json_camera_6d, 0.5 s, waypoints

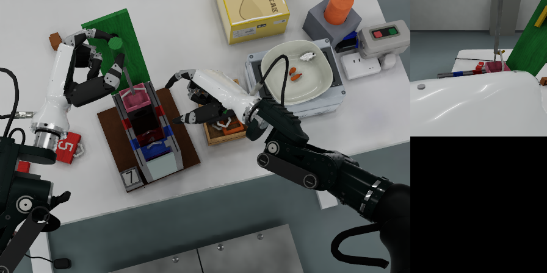R -61 -61 977, -96 26 10, -22 -93 28, 63, tips -27 113 162, -28 192 176, -33 125 126, -53 131 115, -72 137 105. L -133 -133 785, 89 -46 1, -45 -87 21, 20, tips 29 121 194, 31 179 204, 39 130 153, 60 135 147, 81 139 140. Camera 1118, 0 -29 -96
{"right": {"position": [-0.061, -0.061, 0.977], "rotation": [-0.170, -0.249, -0.954, -0.222, -0.933, 0.283], "gripper": 0.063, "thumb": [-0.027, 0.113, 0.162], "index": [-0.028, 0.192, 0.176], "middle": [-0.033, 0.125, 0.126], "ring": [-0.053, 0.131, 0.115], "little": [-0.072, 0.137, 0.105]}, "left": {"position": [-0.133, -0.133, 0.785], "rotation": [0.083, 0.192, 0.978, -0.452, -0.867, 0.209], "gripper": 0.020, "thumb": [0.029, 0.121, 0.194], "index": [0.031, 0.179, 0.204], "middle": [0.039, 0.130, 0.153], "ring": [0.060, 0.135, 0.147], "little": [0.081, 0.139, 0.140]}}

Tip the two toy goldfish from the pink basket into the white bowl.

{"right": {"position": [-0.061, -0.061, 0.977], "rotation": [-0.170, -0.249, -0.954, -0.224, -0.933, 0.283], "gripper": 0.068, "thumb": [-0.027, 0.114, 0.162], "index": [-0.028, 0.192, 0.176], "middle": [-0.033, 0.125, 0.126], "ring": [-0.053, 0.131, 0.115], "little": [-0.072, 0.137, 0.105]}, "left": {"position": [-0.131, -0.129, 0.792], "rotation": [0.082, 0.192, 0.978, -0.468, -0.859, 0.208], "gripper": 0.000, "thumb": [0.030, 0.120, 0.194], "index": [0.031, 0.177, 0.204], "middle": [0.039, 0.130, 0.153], "ring": [0.060, 0.135, 0.147], "little": [0.081, 0.139, 0.140]}}
